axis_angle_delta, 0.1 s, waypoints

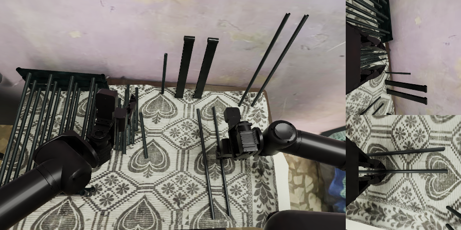R 344 -73 17, 0 0 -100, 7 -100 0, 11. L 497 301 170, 87 -15 -47, -17 -99 1, 48. Camera 141 214 853, 40 -10 -91, 0 -99 12

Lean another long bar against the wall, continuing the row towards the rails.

right position: 0.0 0.2 0.2; rotation: 0.17 0.89 0.43 0.6; gripper: 0.0
left position: 0.0 0.0 -0.1; rotation: -0.10 -0.25 0.96 0.1; gripper: 4.9
